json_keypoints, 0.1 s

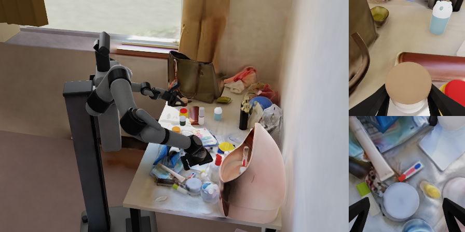R 360 -241 114, -10 40 -91, 95 31 2, 89. L 406 380 64, 90 -12 -42, -13 -99 0, 44. Camera 97 -1530 1287, 11 82 -56, 99 -13 0
{"right": {"points": [372.9, -289.0, 222.9, 308.5, -257.4, 112.3, 412.2, -224.2, 115.0]}, "left": {"points": [298.2, 393.7, 115.1, 401.8, 347.7, 64.4, 410.1, 411.4, 64.2]}}

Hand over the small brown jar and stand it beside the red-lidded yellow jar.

{"right": {"points": [370.1, -293.1, 214.1, 302.5, -262.7, 104.9, 406.5, -227.8, 105.4]}, "left": {"points": [301.8, 394.3, 108.4, 408.0, 355.4, 60.4, 414.1, 408.3, 60.5]}}
